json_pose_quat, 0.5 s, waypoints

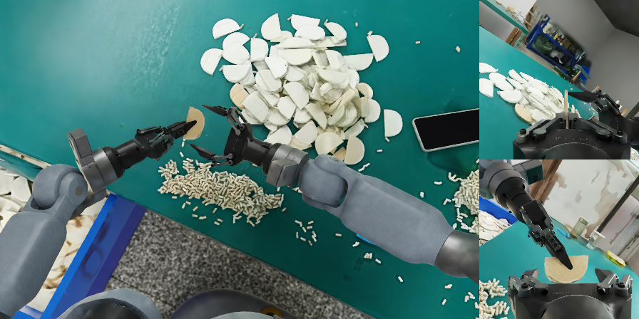R 410 319 136, 7 97 -23, 85 6 53, 86. L 409 333 141, 82 -54 -17, -33 -70 63, 5. Camera 93 75 1179, 26 12 -96, 42 -91 0
{"right": {"position": [0.410, 0.319, 0.136], "rotation": [0.277, -0.399, -0.674, -0.557], "gripper": 0.086}, "left": {"position": [0.409, 0.333, 0.141], "rotation": [0.384, 0.763, 0.045, 0.517], "gripper": 0.005}}

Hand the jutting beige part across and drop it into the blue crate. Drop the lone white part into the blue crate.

{"right": {"position": [0.399, 0.123, 0.126], "rotation": [0.276, -0.499, -0.669, -0.477], "gripper": 0.088}, "left": {"position": [0.279, 0.470, 0.110], "rotation": [0.280, 0.821, 0.147, 0.476], "gripper": 0.000}}
